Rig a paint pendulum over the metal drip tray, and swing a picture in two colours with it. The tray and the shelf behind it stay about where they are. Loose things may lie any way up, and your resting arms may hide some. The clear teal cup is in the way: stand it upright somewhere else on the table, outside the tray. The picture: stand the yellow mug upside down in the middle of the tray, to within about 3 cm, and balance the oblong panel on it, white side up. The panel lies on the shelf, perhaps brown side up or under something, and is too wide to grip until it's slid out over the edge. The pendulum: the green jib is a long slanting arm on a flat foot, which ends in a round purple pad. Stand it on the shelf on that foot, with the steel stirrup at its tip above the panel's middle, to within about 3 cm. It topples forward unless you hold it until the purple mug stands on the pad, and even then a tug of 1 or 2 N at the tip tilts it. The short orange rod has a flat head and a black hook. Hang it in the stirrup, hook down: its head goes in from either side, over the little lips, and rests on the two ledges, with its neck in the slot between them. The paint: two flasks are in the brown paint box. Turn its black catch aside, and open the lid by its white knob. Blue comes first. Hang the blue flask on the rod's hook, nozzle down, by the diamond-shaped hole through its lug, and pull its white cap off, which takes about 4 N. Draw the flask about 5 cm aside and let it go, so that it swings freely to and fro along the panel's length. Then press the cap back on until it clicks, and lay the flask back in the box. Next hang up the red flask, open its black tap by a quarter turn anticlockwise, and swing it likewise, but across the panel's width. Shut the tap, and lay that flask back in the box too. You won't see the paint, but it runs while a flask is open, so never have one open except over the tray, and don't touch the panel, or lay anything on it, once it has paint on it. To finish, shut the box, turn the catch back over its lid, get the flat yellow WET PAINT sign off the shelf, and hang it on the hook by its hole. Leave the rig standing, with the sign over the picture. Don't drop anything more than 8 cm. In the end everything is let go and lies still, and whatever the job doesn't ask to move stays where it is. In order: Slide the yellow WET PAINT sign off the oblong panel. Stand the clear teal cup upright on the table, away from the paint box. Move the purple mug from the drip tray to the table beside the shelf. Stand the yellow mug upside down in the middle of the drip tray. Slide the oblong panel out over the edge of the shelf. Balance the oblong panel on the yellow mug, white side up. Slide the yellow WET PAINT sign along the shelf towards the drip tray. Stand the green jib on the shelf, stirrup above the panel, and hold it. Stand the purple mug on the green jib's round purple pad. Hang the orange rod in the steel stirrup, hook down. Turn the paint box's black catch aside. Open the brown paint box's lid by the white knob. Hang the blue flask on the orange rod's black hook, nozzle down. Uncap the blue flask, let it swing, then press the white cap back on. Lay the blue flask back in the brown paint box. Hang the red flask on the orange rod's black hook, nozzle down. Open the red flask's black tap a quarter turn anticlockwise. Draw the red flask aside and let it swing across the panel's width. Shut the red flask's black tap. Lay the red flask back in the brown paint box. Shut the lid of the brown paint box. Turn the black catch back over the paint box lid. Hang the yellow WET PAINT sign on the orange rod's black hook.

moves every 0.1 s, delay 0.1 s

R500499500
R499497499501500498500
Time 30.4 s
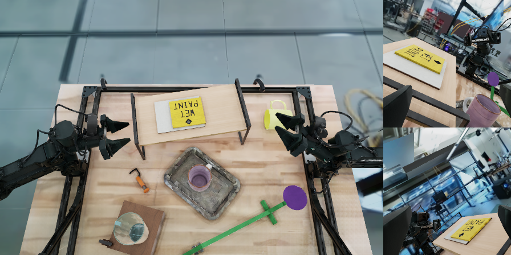C565 R556698345417469547526553581081 L440717344596501526524456414081

R497493499503500496500
R495490499504499494500
R493487498505499492500
R490484497506499491500
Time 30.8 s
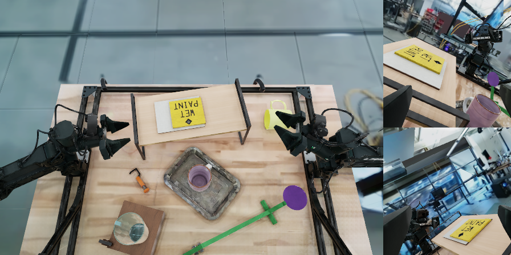C565 R555695344414474544528547584081 L440717344596501526524456414081

R487482497507499489500
R484481498507498488500
R480480498508497487500
R476480498508497486500
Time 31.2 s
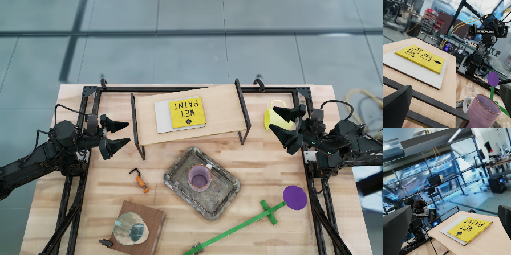C565 R549687344410484540533534588081 L440717344596501526524456414081

R471481498508497484500
R467482499508496484500
R463485501508495483500
R459488502508494483500
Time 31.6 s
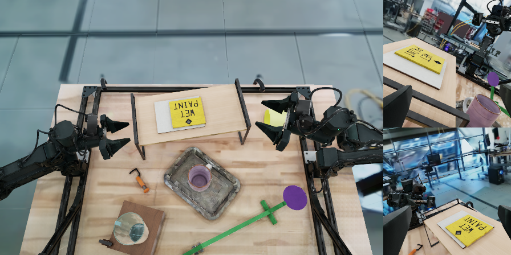C565 R536680343406501533533516593081 L440717344596501526524456414081

R456491504507494483500
R453496506507493483500
R451502508506492483500
R451506510505492484500
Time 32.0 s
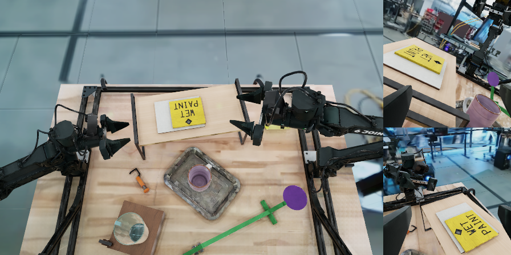C565 R517680345406523525526501597081 L440717344596501526524456414081

R450511512504492484500
R450516514503492484500
R452521515502491485500
R454525516502491486500
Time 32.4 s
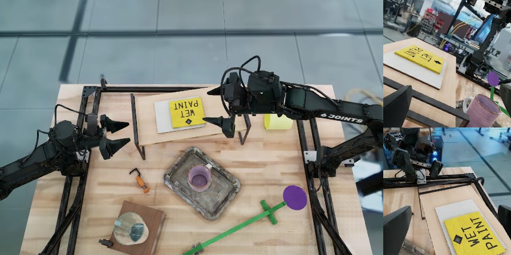C565 R497686351411543515513493599081 L440717344596501526524456414081

R457528516501491487500
R461532516500491488500
R465534516499491489500
R469535517499492490500
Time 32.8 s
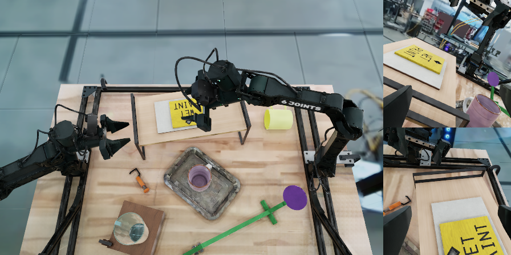C565 R481699357418557504499492600081 L440717344596501526524456414081

R473534516498493491500
R477533515498494493500
R481532513498494494500
R485529511498495495500
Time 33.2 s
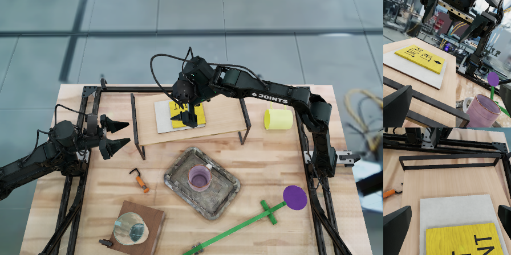C565 R472713363425566495490496599081 L440717344596501526524456414081

R488525509498496495500
R491520508498497496500
R494515506499497497500
R497509504
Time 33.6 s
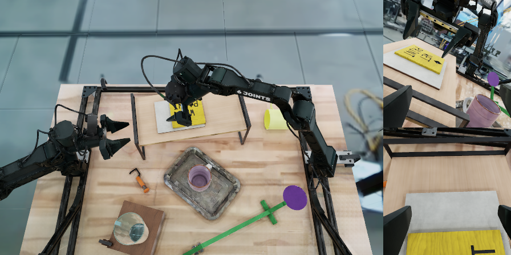C565 R468721366429569489485500599081 L440717344596501526524456414081

R499503502
hold
hold
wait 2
R500504500499500500479
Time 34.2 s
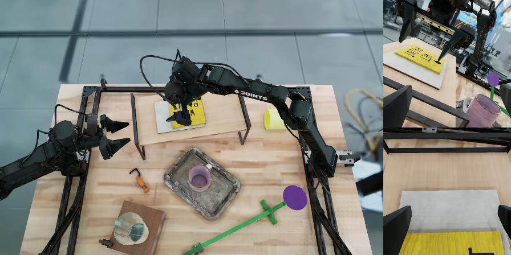C565 R468722367429570489484500599081 L440717344596501526524456414081

R500505499499500500479
R501506499500500500487
R501504499
R500504500
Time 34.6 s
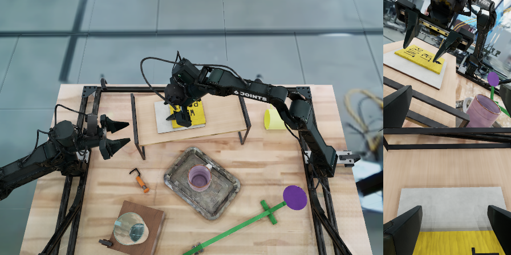C565 R468725366429570488484500599061 L440717344596501526524456414081

R500504500
R501505500
R501504500
R500503500
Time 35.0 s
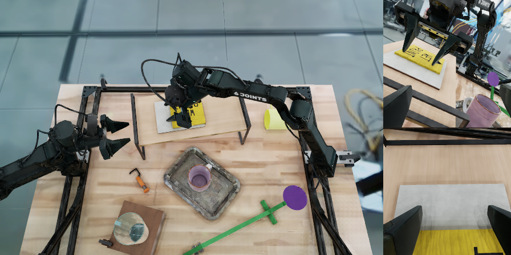C565 R468726366429570488484500599061 L440717344596501526524456414081

R500503500
R500503500500500499500
R501504501
R501504501
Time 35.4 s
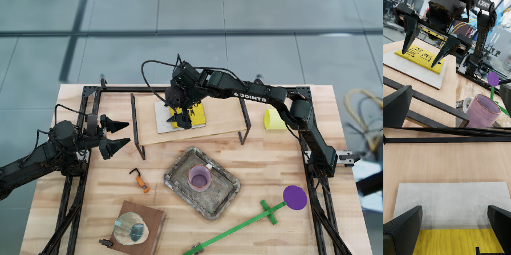C565 R468727366429570488484500599061 L440717344596501526524456414081

R500504500
R500504500
R500504500
R500504500
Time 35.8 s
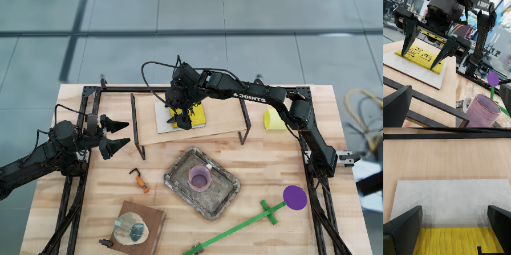C565 R468729366430570488484501599061 L440717344596501526524456414081

hold
hold
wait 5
R502500501
R503500502
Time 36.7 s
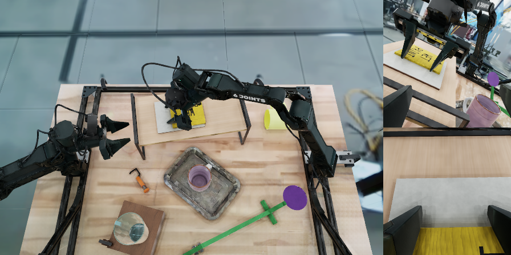C565 R469730366430570488484500599061 L440717344596501526524456414081

R506500501
R508500501
R512499502
R514501502
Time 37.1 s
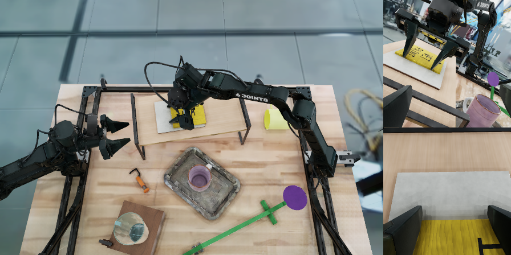C565 R472729366430570488484500599061 L440717344596501526524456414081

R510501502
R510502502
R512501502
R512502502
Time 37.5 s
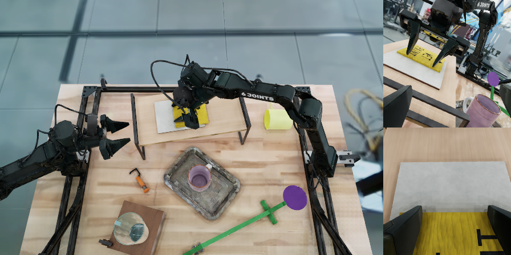C565 R475729367429570488484500599061 L440717344596501526524456414081

R512502502
R514503501
R513502502
R513502502
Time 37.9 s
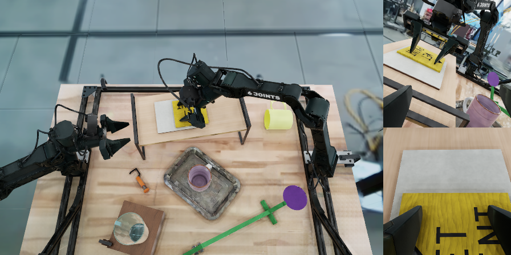C565 R480729368429570488484500599061 L440717344596501526524456414081

R514502502
R512502502
R512503501
R514502502
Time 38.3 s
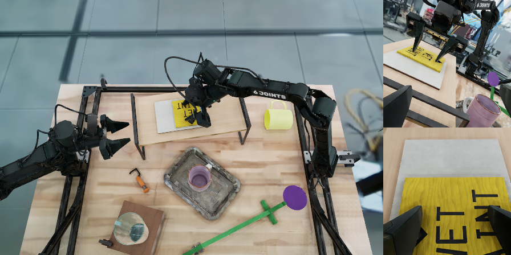C565 R486729369429569488484500599061 L440717344596501526524456414081

R513502502
R511502502
R511502502
R511502502
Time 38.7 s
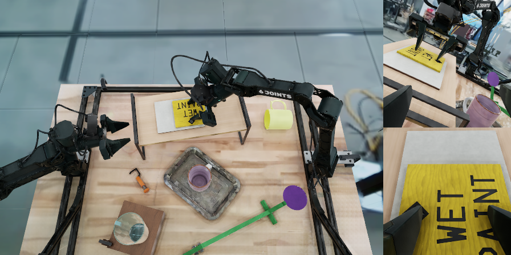C565 R490729369429569488484500599061 L440717344596501526524456414081

R509502501
R508502501
R507502501
R507502501
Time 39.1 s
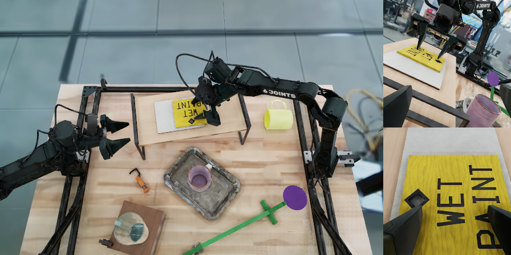C565 R493729370429569488484500599061 L440717344596501526524456414081

R507502501
R506502501
R506502501
R504502500
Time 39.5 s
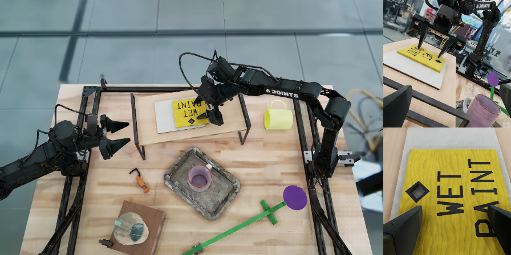C565 R495729370429569488484500599061 L440717344596501526524456414081

R504502500
R505502500
R505502501
R505502501
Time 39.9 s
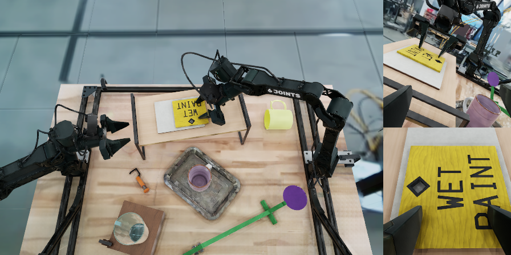C565 R497729370429569488484500599061 L440717344596501526524456414081

R505502500
R505502500500500499500
R505502500
R505502500
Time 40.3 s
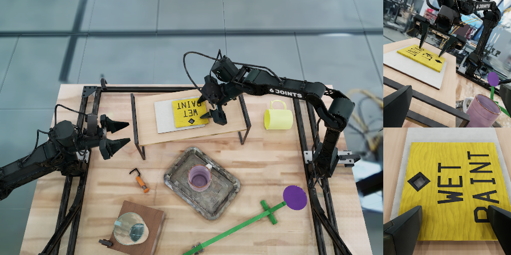C565 R498729371429569488484500599061 L440717344596501526524456414081

R505502501
R503501501
R502501500
R501502499
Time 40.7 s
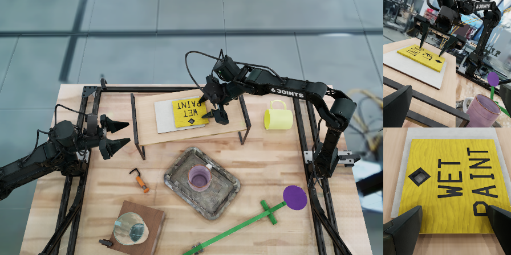C565 R500729371429569488484500599061 L440717344596501526524456414081

R501503500
hold
R501502500
hold
R500498500
R498494499
R493493499500500499500
R488492498
